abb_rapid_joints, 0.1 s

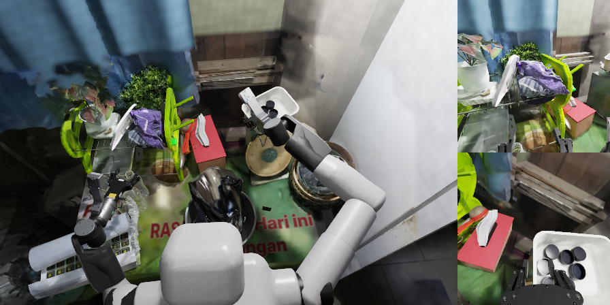R joints 96 46 -90 -87 92 44 -20, 655 -164 380, 78 20 -60, 41 -88 24, 35. L joints 7 13 -31 -127 -7 47 -43, 466 328 325, 94 -24 -25, -25 -97 -1, 70. Camera -83 -36 1239, 55 -3 -83, -8 -100 -2
T_ROB_R: MoveAbsJ [96.3,46.2,-90.3,-86.7,91.6,44.3,-19.8], vmax, fine, tool0;
T_ROB_R: g_MoveTo 35.4;
T_ROB_L: MoveAbsJ [6.7,13.4,-31.0,-126.9,-6.8,46.8,-42.6], vmax, fine, tool0;
T_ROB_L: g_MoveTo 70.4;

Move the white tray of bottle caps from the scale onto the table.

T_ROB_R: MoveAbsJ [95.6,45.9,-90.7,-86.3,91.1,43.4,-19.6], vmax, fine, tool0;
T_ROB_R: g_MoveTo 35.3;
